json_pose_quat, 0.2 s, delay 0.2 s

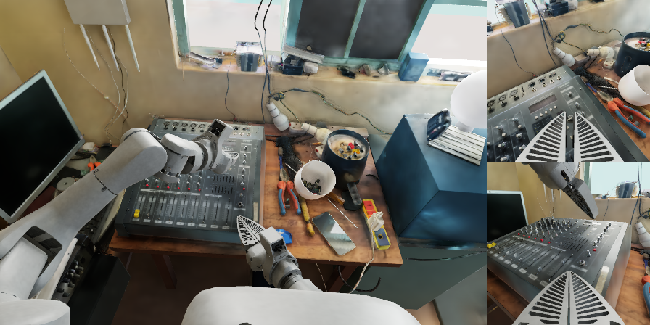R 458 43 117, 80 51 -30, 54 -84 0, 0. L 638 82 205, 67 -32 -67, -52 -85 -11, 10. Camera 1 36 888, 66 1 -75, 5 -100 3
{"right": {"position": [0.458, 0.043, 0.117], "rotation": [0.166, -0.774, -0.226, -0.568], "gripper": 0.000}, "left": {"position": [0.638, 0.082, 0.205], "rotation": [0.059, 0.873, -0.268, 0.404], "gripper": 0.010}}

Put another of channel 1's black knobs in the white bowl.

{"right": {"position": [0.457, 0.043, 0.115], "rotation": [0.166, -0.777, -0.226, -0.564]}, "left": {"position": [0.637, 0.016, 0.206], "rotation": [0.054, 0.854, -0.321, 0.405], "gripper": 0.000}}
